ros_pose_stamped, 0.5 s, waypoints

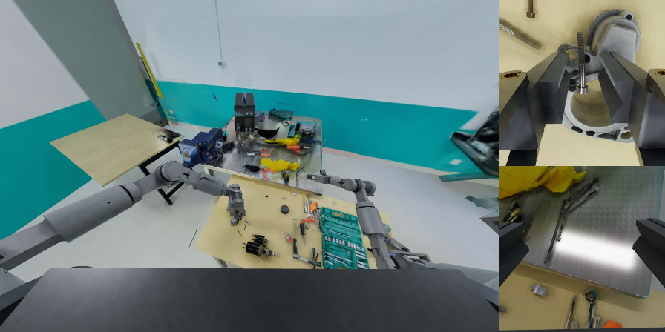R 745 -441 223, 74 1 -67, -1 -100 -2, 74. L 529 86 56, 5 1 -100, -2 100 1, 23. Base. Camera 105 1 959, 71 1 -71, 0 -100 -1
right_pose: {position: {x: 0.7447, y: -0.4409, z: 0.2225}, orientation: {x: -0.915, y: 0.009, z: -0.404, w: 0.008}}
right_gripper: {position: 0.0742}
left_pose: {position: {x: 0.5291, y: 0.0857, z: 0.0556}, orientation: {x: -0.010, y: 1.000, z: 0.005, w: 0.026}}
left_gripper: {position: 0.0228}
base: {forward: 0.0000, left: 0.0000, turn_left: 0.000}

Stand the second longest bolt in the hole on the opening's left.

right_pose: {position: {x: 0.7448, y: -0.4410, z: 0.2228}, orientation: {x: -0.915, y: 0.009, z: -0.404, w: 0.007}}
left_pose: {position: {x: 0.5285, y: 0.0854, z: 0.0516}, orientation: {x: -0.011, y: 1.000, z: 0.004, w: 0.025}}
left_gripper: {position: 0.0240}
